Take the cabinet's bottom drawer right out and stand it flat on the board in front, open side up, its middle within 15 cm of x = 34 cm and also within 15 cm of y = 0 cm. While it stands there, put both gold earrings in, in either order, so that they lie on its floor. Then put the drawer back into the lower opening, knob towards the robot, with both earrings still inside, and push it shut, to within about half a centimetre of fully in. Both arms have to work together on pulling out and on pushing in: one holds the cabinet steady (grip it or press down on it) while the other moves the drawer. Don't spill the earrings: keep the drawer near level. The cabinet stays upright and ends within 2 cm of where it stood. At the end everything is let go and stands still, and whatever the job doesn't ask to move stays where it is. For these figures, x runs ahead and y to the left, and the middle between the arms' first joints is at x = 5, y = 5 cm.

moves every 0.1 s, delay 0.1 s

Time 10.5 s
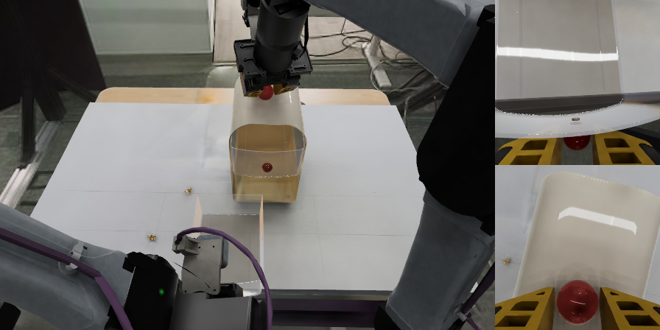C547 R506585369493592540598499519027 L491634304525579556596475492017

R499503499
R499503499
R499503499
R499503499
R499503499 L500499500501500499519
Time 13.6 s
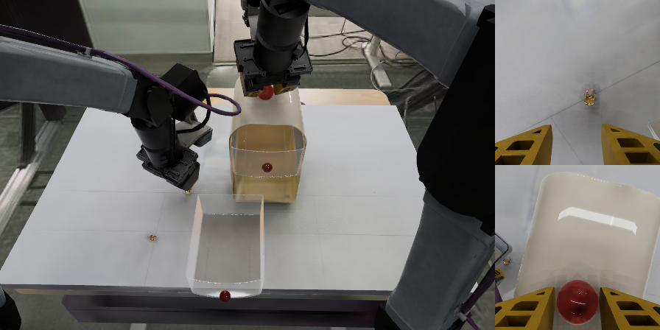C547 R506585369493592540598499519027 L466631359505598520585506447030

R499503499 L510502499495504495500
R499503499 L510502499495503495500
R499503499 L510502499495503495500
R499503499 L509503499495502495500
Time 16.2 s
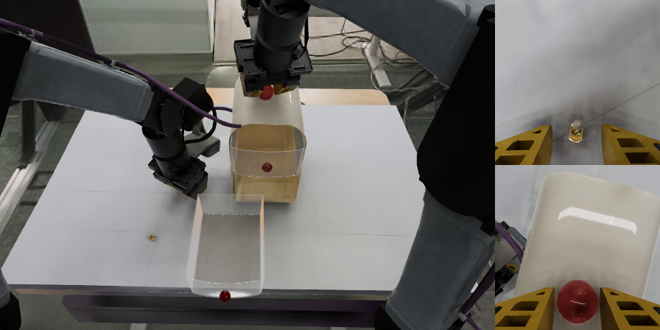C547 R506585369493592540598499519027 L469640360510599514583500445030

R499503499
R499503499
R499503499
R499503499
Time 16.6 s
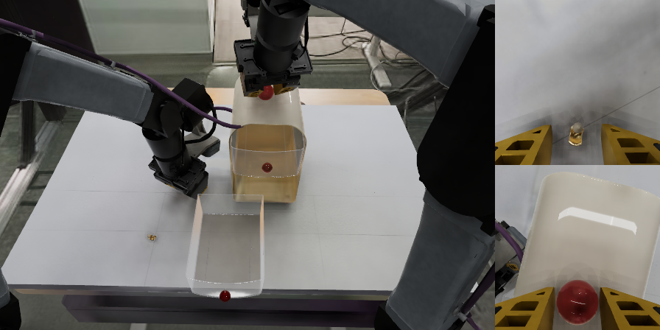C547 R506585369493592540598499519027 L470640361510598514584499446030

R499503499 L499500499500500501470
R499503499 L499500499500500501470
R499503499 L500500499500500501490
R499503499 L500500499500500501491
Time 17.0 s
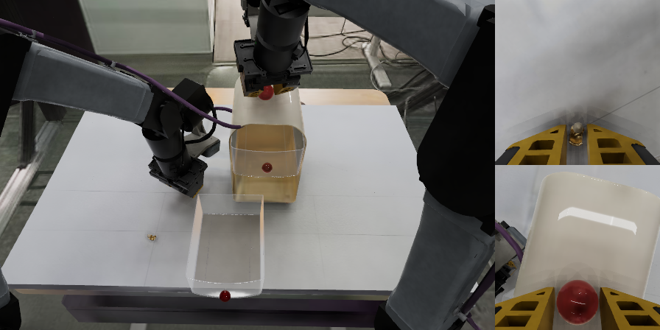C547 R506585369493592540598499519027 L470640361510598514584499446010

R499503499 L500500499500500501491
R499503499
R499503499
R499503499 L499493499500499501491
R499503499 L498486498500498500491
R499503499 L497466490499491500491
R499503499 L496445483499485500491
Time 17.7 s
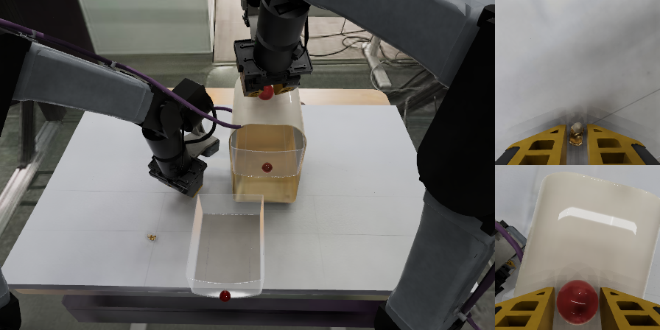C547 R506585369493592540598499519027 L469640361509599514585500447010

R499503499 L498437462500478500491
R499503499 L504438447502474499491
R499503499 L506454427500471500491
R499503499 L501474413496468502491
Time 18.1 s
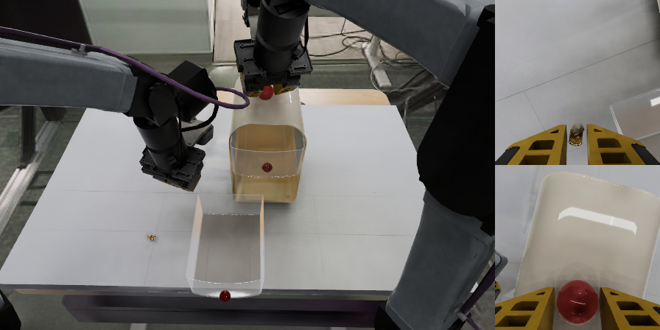C547 R506585369493592540598499519027 L471624350508598518593499464010

R499503499 L508489420494470503491
R499503499 L520492433496472503491
R499503499 L536497456498479502491
R499503499 L547502472500484502491
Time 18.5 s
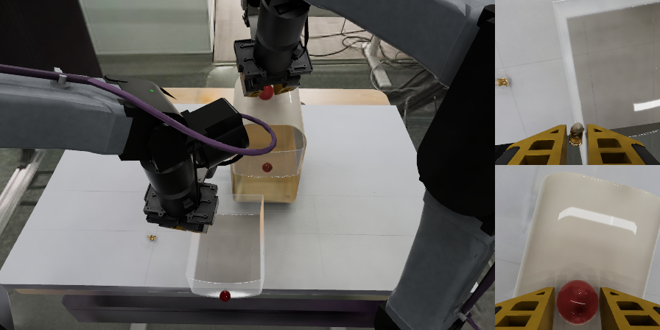C547 R506585369493592540598499519027 L480621322503599514599500485010

R499503499 L540520490501488501491
R499503499 L526535498501491501491
R499503499 L512538503502494500491
R499503499 L509538505502497499491
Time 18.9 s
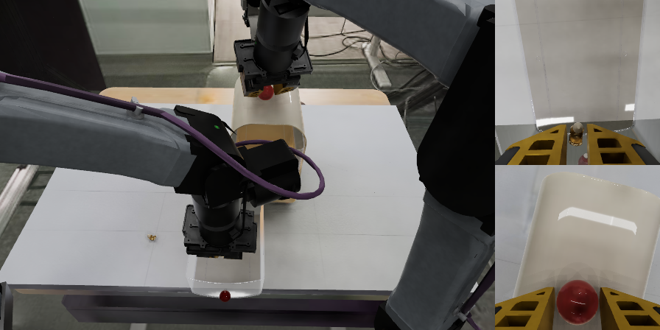C547 R506585369493592540598499519027 L490629318499599513600502493010

R499503499 L507528505502498499491
R499503499 L507518505502499498491
R499503499 L506508505503499498491
R499503499 L503504503
